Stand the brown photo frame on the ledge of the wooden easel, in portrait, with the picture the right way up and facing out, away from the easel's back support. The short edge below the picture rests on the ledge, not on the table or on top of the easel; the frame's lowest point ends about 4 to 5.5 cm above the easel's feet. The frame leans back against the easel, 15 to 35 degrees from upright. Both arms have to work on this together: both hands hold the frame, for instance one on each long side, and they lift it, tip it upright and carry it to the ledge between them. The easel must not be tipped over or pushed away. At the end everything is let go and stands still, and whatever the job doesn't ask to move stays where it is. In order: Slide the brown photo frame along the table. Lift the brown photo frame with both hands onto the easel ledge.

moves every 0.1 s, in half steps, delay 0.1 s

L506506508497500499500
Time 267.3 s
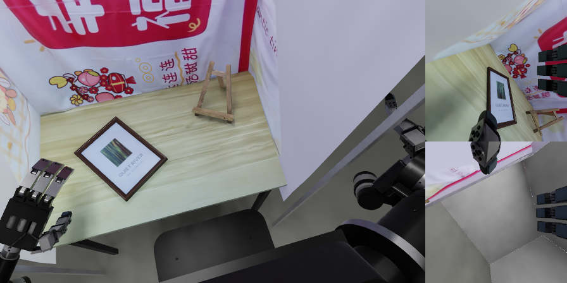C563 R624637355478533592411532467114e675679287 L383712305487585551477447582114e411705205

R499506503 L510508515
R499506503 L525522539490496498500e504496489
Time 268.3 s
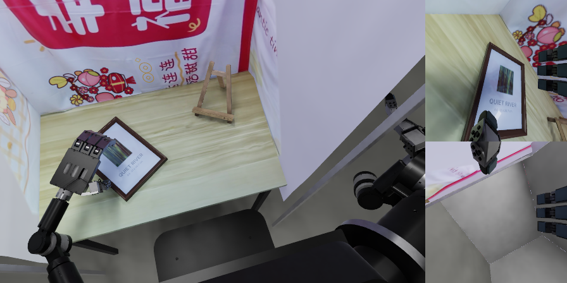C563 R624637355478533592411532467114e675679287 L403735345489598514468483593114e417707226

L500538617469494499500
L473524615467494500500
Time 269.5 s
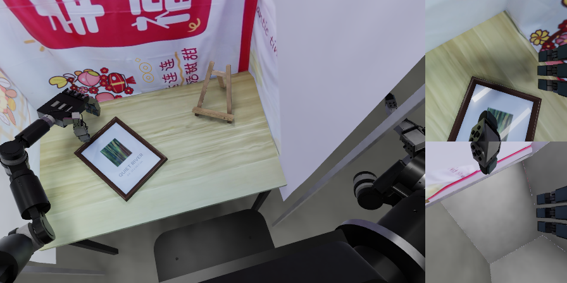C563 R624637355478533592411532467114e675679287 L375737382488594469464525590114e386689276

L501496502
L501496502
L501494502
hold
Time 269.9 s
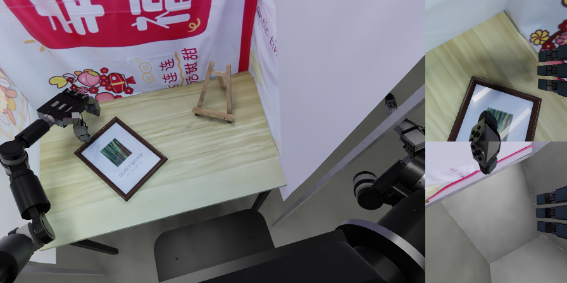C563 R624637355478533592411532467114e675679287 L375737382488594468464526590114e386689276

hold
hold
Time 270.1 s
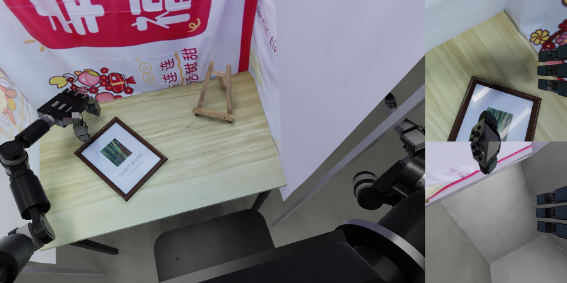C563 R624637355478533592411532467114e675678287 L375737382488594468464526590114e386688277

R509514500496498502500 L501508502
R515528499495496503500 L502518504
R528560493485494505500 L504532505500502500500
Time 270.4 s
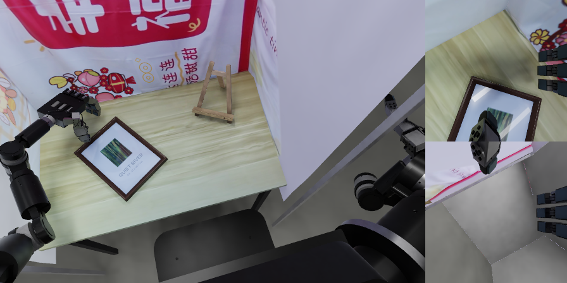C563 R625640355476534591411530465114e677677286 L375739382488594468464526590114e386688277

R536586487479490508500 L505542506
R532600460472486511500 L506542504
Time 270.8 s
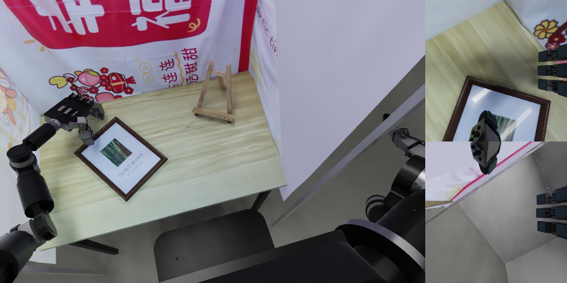C563 R631659347462547580414514451114e682669280 L376748383487594468465526590114e387687279

R488588395466484516500 L507528497
R471576388467484518500e490486405 L513514490
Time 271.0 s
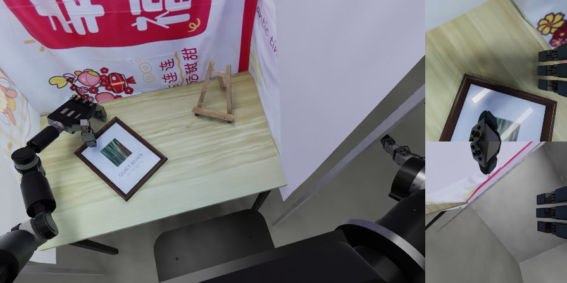C563 R630669336454554571417502444114e682667272 L376751383487594468465525590114e388687279

R462568387467486518500e483486399 L519506484
R446562391467486518500 L532504485500508500500
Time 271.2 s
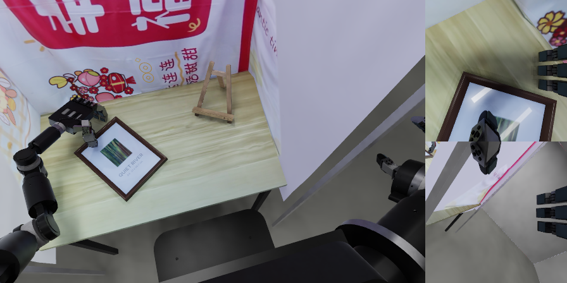C563 R626676325447559561420490440114e681666263 L378750382488595470465524590114e389689278

R433558392468486517500 L544502486500514500500
R420552398470486516500 L550500483500516500500
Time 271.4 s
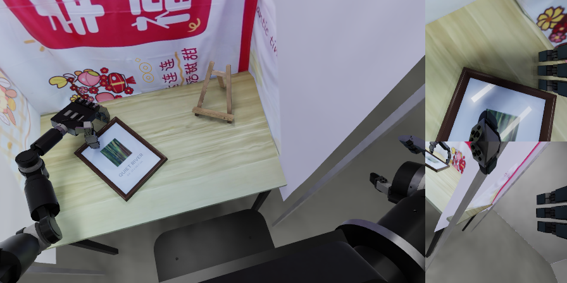C563 R619682313440561551425478438114e678667255 L382750381486594470469524592114e390690276

R411550403470488516500 L553500481500516500500
R402546411470488516500e445502418 L554500479500516500500
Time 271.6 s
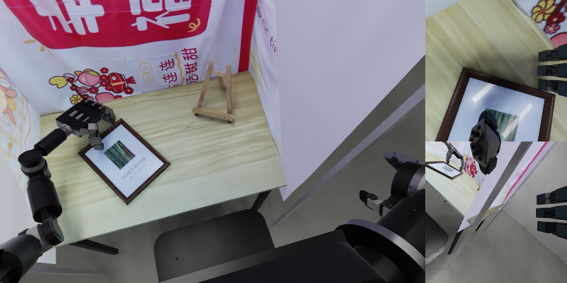C563 R610687303434563541429467438114e673668247 L387750379485595471474524593114e392691275

R398544416470488516500e443498423 L556502478500518500500
R390544433470486516500 L557502475500518500500
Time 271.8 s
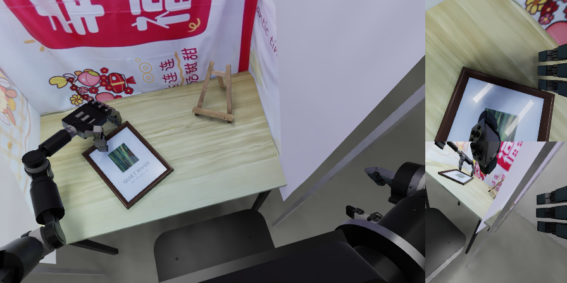C563 R599692295429563531434456439114e667668239 L393750377483595472480524595114e393692274

R382544448470486516500 L556500473500518500500
R374546474473486517500 L554502470500518500500
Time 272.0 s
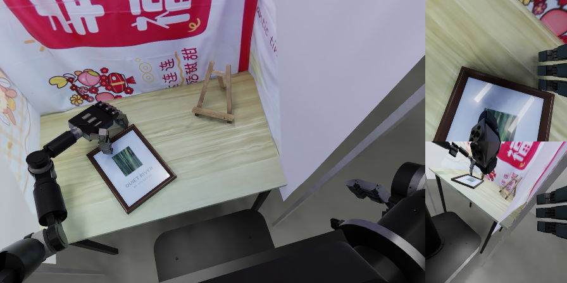C563 R587697289424561520441446441114e661670234 L399750374481595474486524596114e394694272

R370546489474486519500 L553502468499518498500
R371546508472484520500e436526477 L553502466499518498500
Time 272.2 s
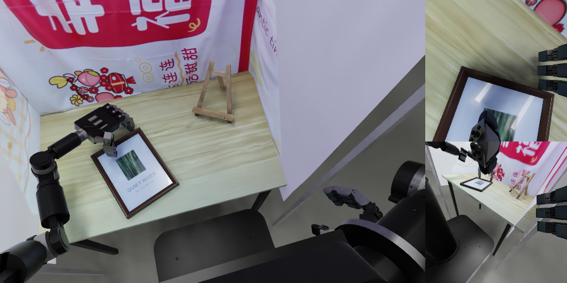C563 R573702287419558510448436443114e654673231 L405751371479594475493524597114e395695270

R372546524472484520500e439528487 L551500467500518500500
R380546542475486521500 L546500467500516500500
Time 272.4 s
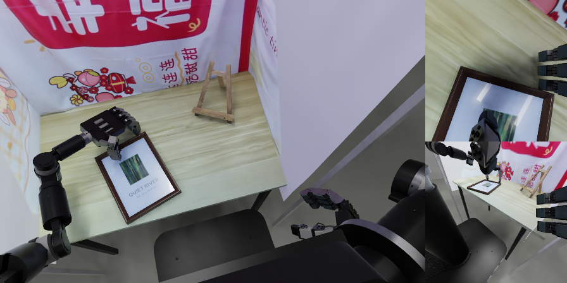C563 R560708289415553499456427448114e647677230 L410751368477594476499524597114e396696269

R384544555475486523500 L543500469500516500500
R395540572480486523500 L533500476498514501500
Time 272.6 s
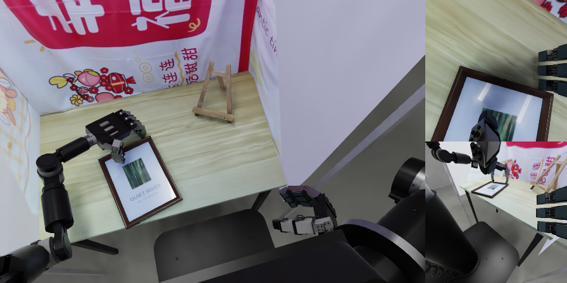C563 R548713295412546490464420453114e641682232 L414751364476594478505524597114e397697267

R404538586482488522500 L526496481498510501500
R422534606486492518500 L509486496
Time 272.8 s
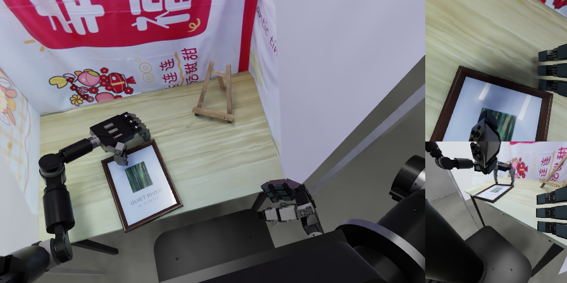C563 R538717304409538483472414457114e635688237 L417750363475594478509525597114e397697266

R435528620492496515500 L499480507
R453520615495498509500 L495460509
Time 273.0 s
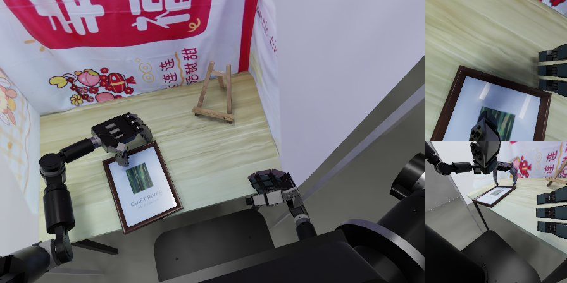C563 R531720316407532480478411460114e629694242 L418749362475594477509526596114e397697267

R463516604496500506500 L495442507
R475510574 L495452504
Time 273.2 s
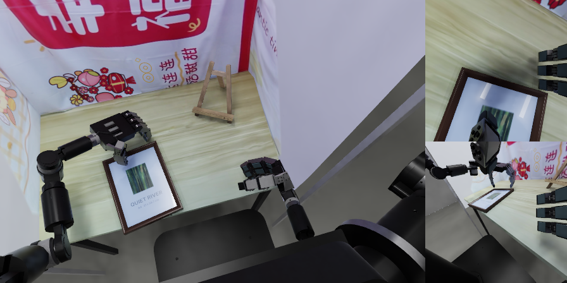C563 R527722327407530479480410461114e624698248 L417743363475594477509526596114e396697267

R485504547 L496468502
R492502521 L498486501
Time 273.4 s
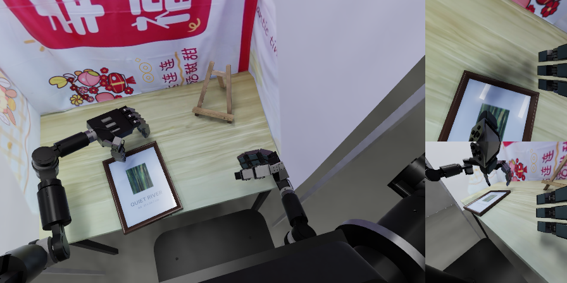C563 R526723332407530479480410461114e621700251 L417740363475594477509526596114e395696268

R498500505
hold
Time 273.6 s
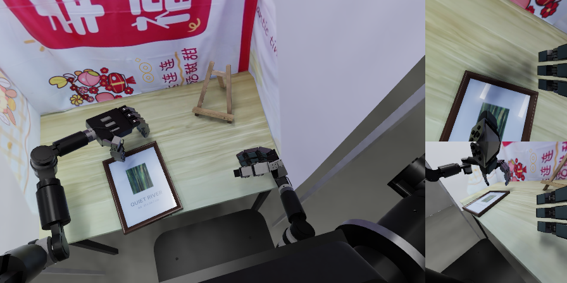C563 R525723333407530480480410461114e620700252 L417739363475594477509526596114e395696268

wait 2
R498500505 L496500502506504504500
R496500511499498498500 L495500504515508508500
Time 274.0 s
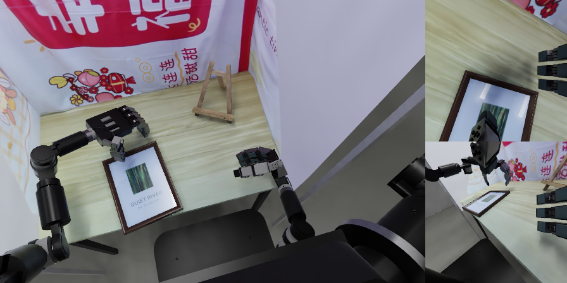C563 R525723333407530479480410461114e620701252 L416739364473594480510524597114e395696267

R492500521501496493500 L492502511528514518500
R490500529501496488500 L486504513539520526500
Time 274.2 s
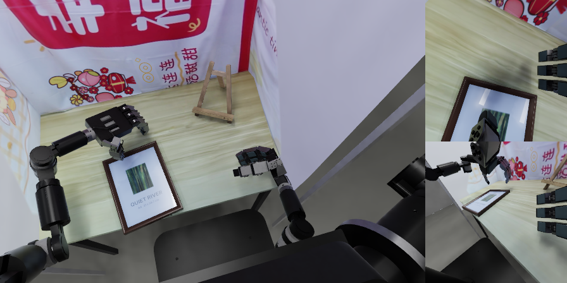C563 R524724335408532478478411461114e618701254 L415738365467594492514514598114e395697266

R488500539502494486500 L488500512548524535500
R484500545504494485500 L491492513555526540500
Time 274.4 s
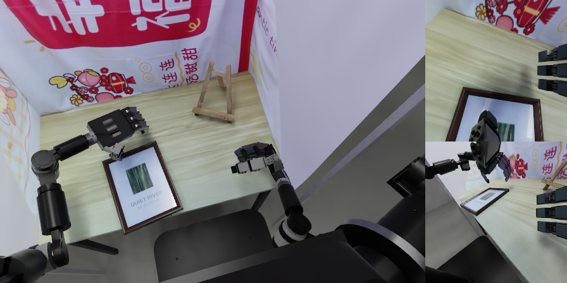C563 R523723339411538476474412459114e615702256 L413738367454588512523498597114e395699262

R485498547502494486500 L496488506555524540500
R484496545499496485500 L501484502556524542500
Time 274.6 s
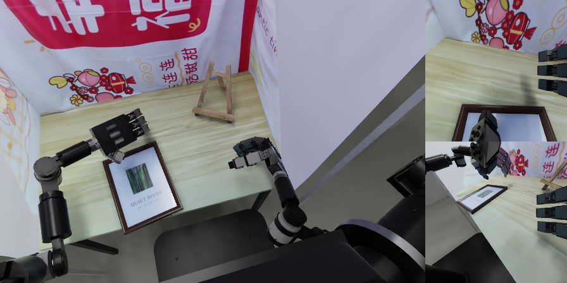C563 R522723344414543474470414458114e610704260 L412737369443574534533483593114e395702256

R485494547498496486500 L504480494555520547500
R483492548498496486500 L503476488554514548500
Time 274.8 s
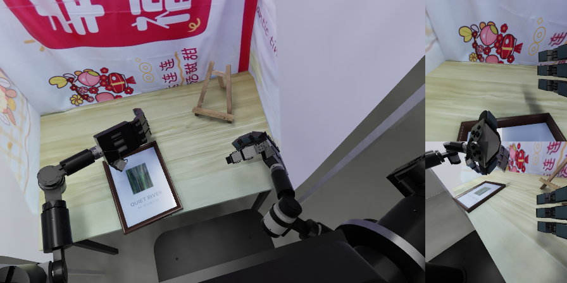C563 R520723348417548472465416458114e605704264 L413734369435554554545470584114e396704248

R480492543494498487500 L500474476550508554500
R479490539489498490500 L495470467547504557500
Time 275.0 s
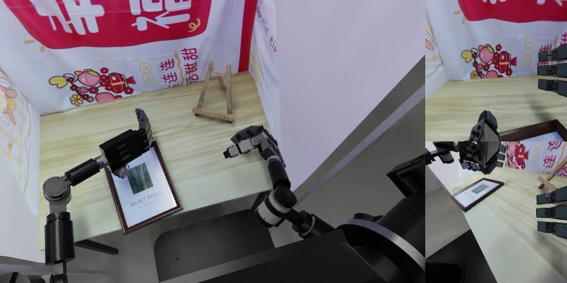C563 R518723353420552470461417459114e599704268 L413730367429528565554464576114e398706239

R476488534483500493500 L487466460541498562500
R473484533480500494500 L481464456536492567500
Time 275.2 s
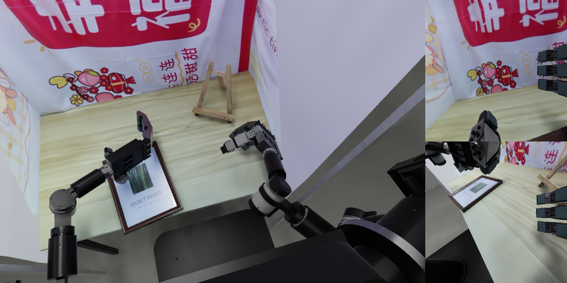C563 R516722357422553467458417464114e592703273 L412726363426500567563465570114e400707230

R470484525473500499500 L482458458529492575500
R468482522471502505500 L483454459523490576500
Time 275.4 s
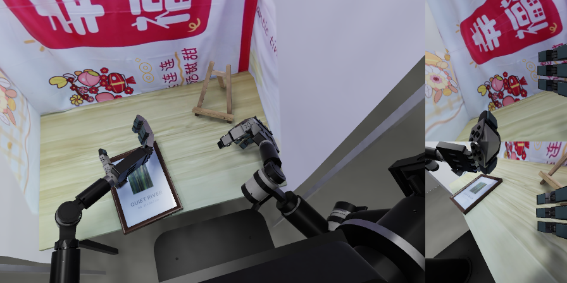C563 R514721359423551462457414472114e584701278 L410722359427473563569475569114e402707222

R468484511469504508500 L487448468516492576500
R469486506466504512500e452476554 L492452475509494575500
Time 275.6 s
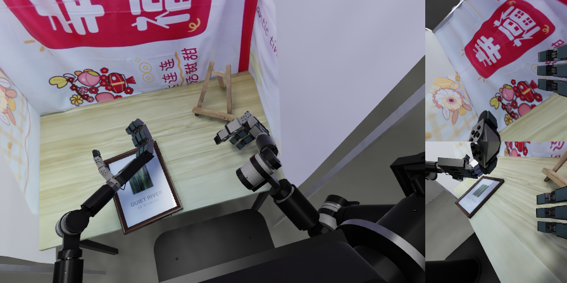C563 R511720361421544457459410483114e577698283 L408716356437448558571490570114e406706217

R471488500468504515500e465478548 L500458487500498575500
R472486498468504517500 L505466496495500573500
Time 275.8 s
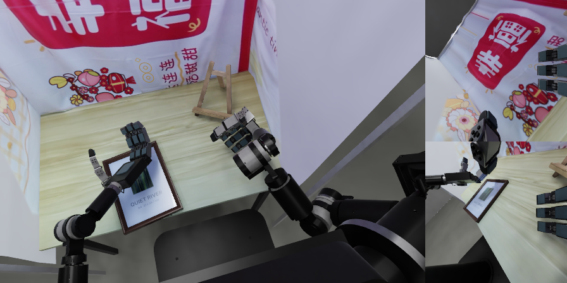C563 R507718361418534454464407495114e572696287 L409711354453433557571510570114e412706215

R474490497468506517500 L504478505485502567500
R474490497469506519500 L503484512479502563500
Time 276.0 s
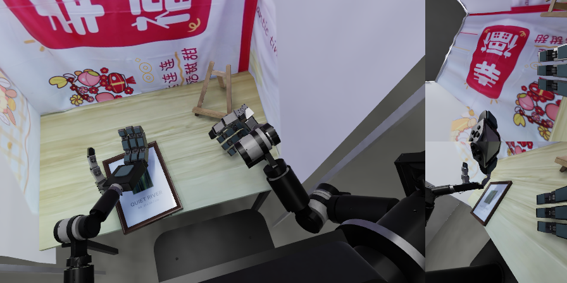C563 R505718361415523452470405506114e569694290 L409709354472426561566531568114e417706217

R477492498469508519500 L498492514471504560500
R478492500468508517500 L494498516466504558500
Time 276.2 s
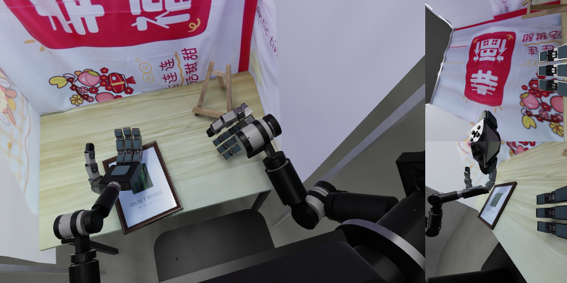C563 R503717360413512453477404518114e566691293 L409708355490428569558552563114e422705221

R479498501469510515500e462466509 L485504514458502556500
R479504503471512514500e461464506 L478506510452502552500
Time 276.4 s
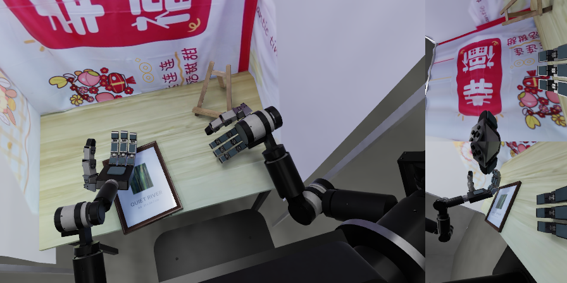C563 R501717361411501455484406530114e563688294 L408709357505439579546572553114e425705229

R474512501472512507500 L475506499447506543500
R474516501476512500500 L474504488444508536500
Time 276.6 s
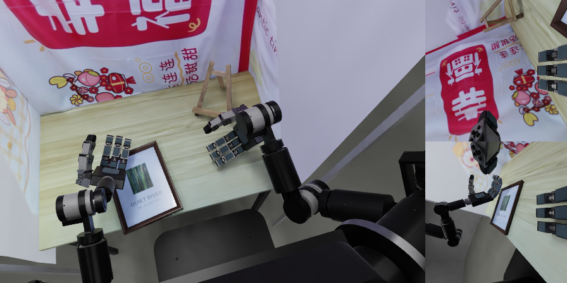C563 R498718361409494460488409540114e560685295 L406710357517457589533587536114e427704238

R474520501481510493500 L483510477443514525500
R475522503485508487500 L492512473446520517500
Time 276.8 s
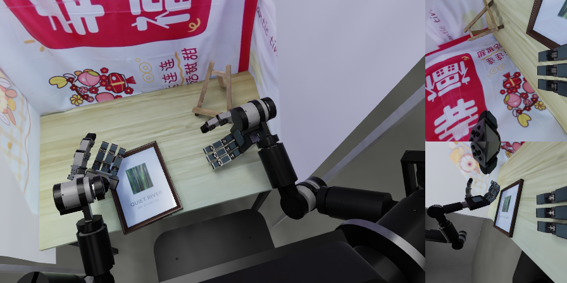C563 R495720361407493464488413547114e557683298 L404711354525479595524596514114e426702248

R478520504490506485500e471466518 L500526467446532508500
R479518503492504484500e474466515 L504534463445540502500
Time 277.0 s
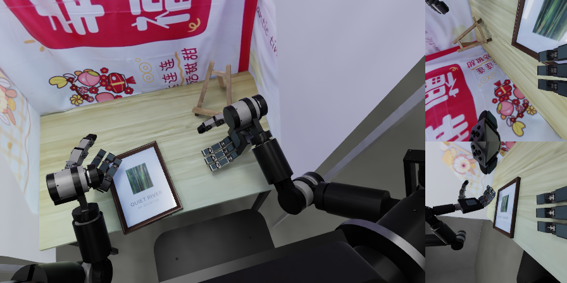C563 R493723361406497466484416551114e555679300 L406714351538500593521597491114e422701256

R484516508496504482500 L499546447446548495500
R489516514499504480500 L494554436447556492500
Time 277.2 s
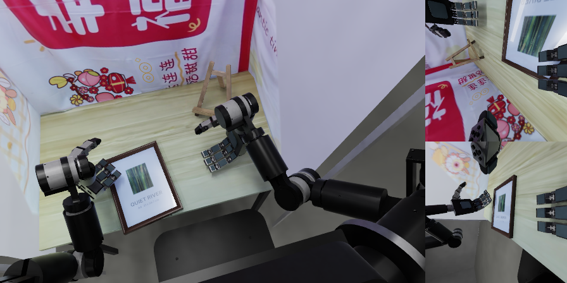C563 R491725362405502468480418553114e553676302 L406719346554517582519593468114e414700261

R493514514502502481500 L483550431455552490500
R495510513502502486500 L477542429464546489500
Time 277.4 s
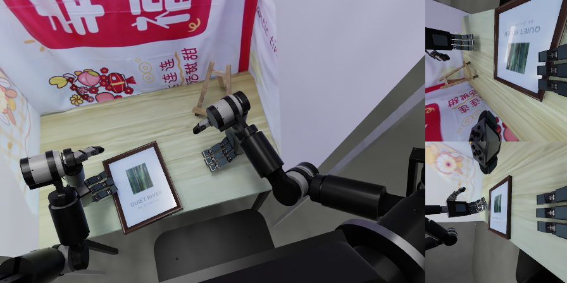C563 R490727363405509469475419553114e551674304 L405725338570529565513584448114e404699263

R496506511502502490500 L481528447476532492500
R497504508501500493500 L485518465484518494500e476500496
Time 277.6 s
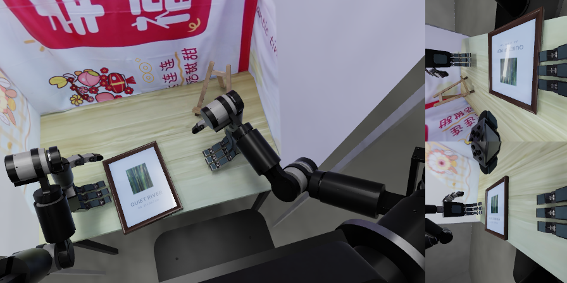C563 R490727364406513470472420553114e550672306 L402728332578532553509579439114e397698264

L494508483492508497500e497500499
L498502496
